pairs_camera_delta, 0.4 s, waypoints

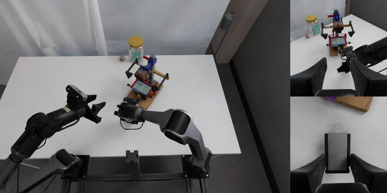R -76 122 973, 5 27 96, 97 23 -11, 43. L -188 19 698, 53 -30 79, 78 55 -31, 45. Camera 951, 1 -50 -87

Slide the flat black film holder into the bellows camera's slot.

R: position x=+10 y=-64 z=-75 rotation rx=+7.6 ry=-21.4 rz=-13.5 grip=-43 | L: position x=+0 y=+0 z=+0 rotation rx=+0.0 ry=+0.0 rz=+0.1
